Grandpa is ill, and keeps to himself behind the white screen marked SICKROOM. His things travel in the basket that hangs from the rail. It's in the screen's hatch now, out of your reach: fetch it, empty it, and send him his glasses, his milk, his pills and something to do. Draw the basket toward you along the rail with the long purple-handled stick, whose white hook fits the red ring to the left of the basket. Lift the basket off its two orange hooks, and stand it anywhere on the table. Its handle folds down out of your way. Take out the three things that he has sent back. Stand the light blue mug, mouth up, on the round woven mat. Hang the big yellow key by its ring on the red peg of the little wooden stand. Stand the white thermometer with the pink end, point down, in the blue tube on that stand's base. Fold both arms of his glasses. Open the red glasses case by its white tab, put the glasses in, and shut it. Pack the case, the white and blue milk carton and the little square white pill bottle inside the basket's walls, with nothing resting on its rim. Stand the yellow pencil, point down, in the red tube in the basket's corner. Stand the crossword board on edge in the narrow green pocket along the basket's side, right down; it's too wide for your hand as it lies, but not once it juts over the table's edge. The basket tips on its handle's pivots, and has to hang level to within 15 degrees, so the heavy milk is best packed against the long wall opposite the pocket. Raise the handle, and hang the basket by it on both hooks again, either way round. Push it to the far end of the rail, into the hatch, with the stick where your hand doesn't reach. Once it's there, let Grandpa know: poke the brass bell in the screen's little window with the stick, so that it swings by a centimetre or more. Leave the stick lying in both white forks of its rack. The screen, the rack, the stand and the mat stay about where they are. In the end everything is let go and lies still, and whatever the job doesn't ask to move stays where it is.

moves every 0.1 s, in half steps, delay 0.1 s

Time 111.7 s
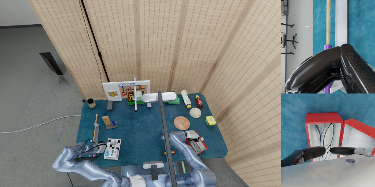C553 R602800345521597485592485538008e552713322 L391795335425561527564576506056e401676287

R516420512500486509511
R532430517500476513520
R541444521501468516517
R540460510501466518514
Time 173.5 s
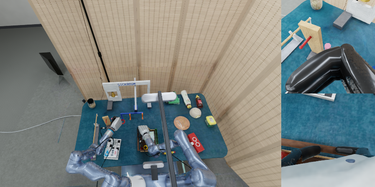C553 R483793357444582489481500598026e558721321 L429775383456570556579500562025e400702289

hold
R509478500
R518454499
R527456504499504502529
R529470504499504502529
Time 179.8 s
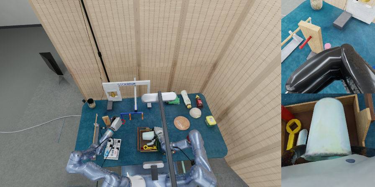C553 R515802357445583488504517599074e578721320 L429775383456570556579500562025e400702289

R483466499500500467490
R484468501500502467490
R486468502500502467490
R487466500501500465490
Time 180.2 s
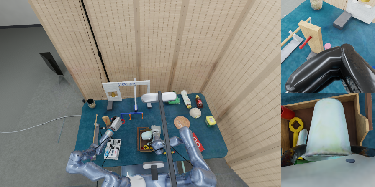C553 R513796357466593487507516598074e563716324 L429775383456570556579500562025e400702289

R489464499501502465490
R489462499501502465490
R491462500502500463490
R494454499503496466490
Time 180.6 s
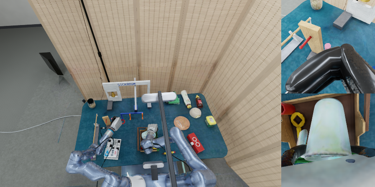C553 R512789357493599487511513599074e547710322 L429775383456570556579500562025e400702289

R496448498503492466490
R502438501503484469490
R504432502503478475490
R504454502502488486490
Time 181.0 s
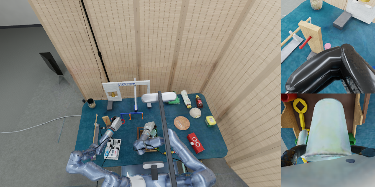C553 R512776357520597490502510599074e537705319 L429775383456570556579500562026e400702289

R501484503
hold
hold
hold
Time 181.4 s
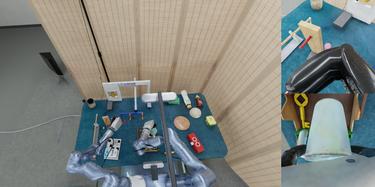C553 R512774357522597491501509600074e537702320 L429775383456570556579500562026e400702289

R528496511504496495490
R555492523509496491490
R569486532512496488490
R545490523508496493490
R545494521506496492490
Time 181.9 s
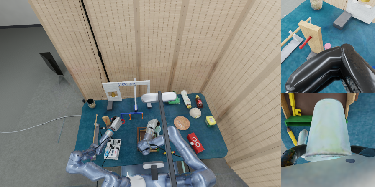C553 R523773362529596497499504600074e543702323 L429775383456570556579500562026e400702289

R555494528509496491490
R567494531510496487490
R545494521506498492490
R545500521502498492490
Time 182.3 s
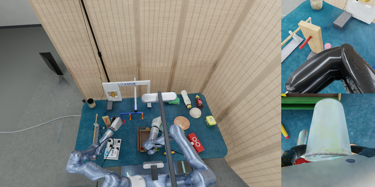C553 R534772367535594503496499600074e549701325 L429775383456570556579500562026e400702289

R555504528502494490490
R568508529504494486490
R546506519502496492490
R544508520502496492490
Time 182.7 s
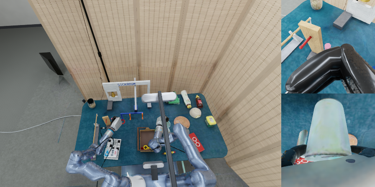C553 R544773371541591505493497600074e555701326 L429775383456570556579500562026e400702289

R554510527501494489490
R568512529500496487490
R545508521501498494490
R544508518501496494490
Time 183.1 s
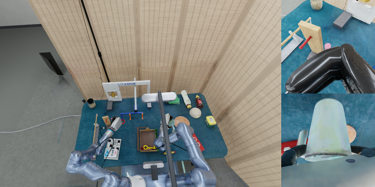C553 R555776376548587507490498599074e563701327 L429775383456570556579500562026e400702289

R554512525501494489490
R569514527500496487490
R545508521502498492490
R547506522502498492490
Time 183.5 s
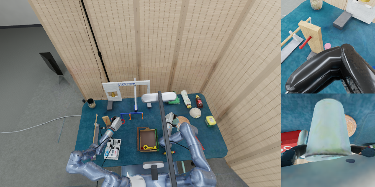C553 R566778381554584509486498599074e568701327 L429775383456570556579500562026e400702289

R555510528501494489490
R572510531501496487490
R548506520502498492490
R546506519500498491490
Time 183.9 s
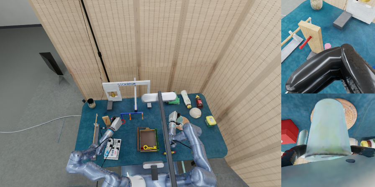C553 R577780386559580511483499599074e574702327 L429775383456570556579500562026e400702289

R554508527501496489490
R563508527501496487490
R548506520502498492490
R534514513500498496490
